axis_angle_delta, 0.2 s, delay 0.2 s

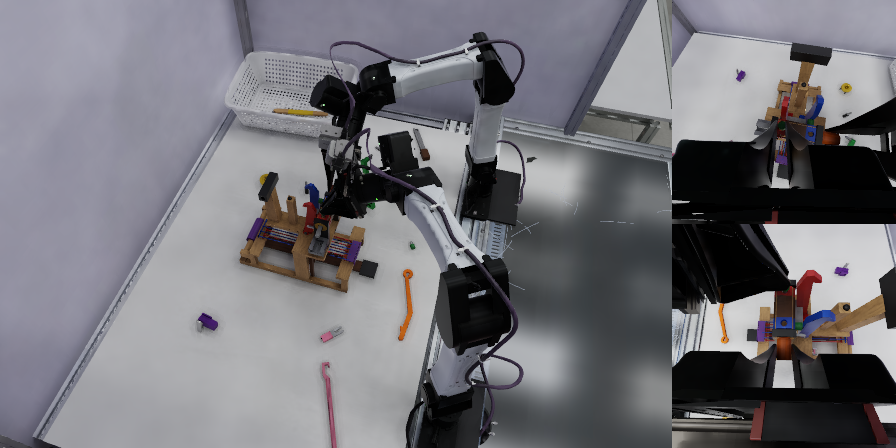R 328 -46 210, 3 87 -50, 100 -2 2, 20. L 324 34 250, 92 15 -36, 16 -99 0, 11. Camera 126 621 1074, 16 -55 -82, -96 -28 -1

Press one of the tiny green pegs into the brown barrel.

right position: 0.0 0.0 0.0; gripper: 0.0
left position: -0.1 0.3 0.1; rotation: -0.03 -0.84 0.55 1.9; gripper: 0.0
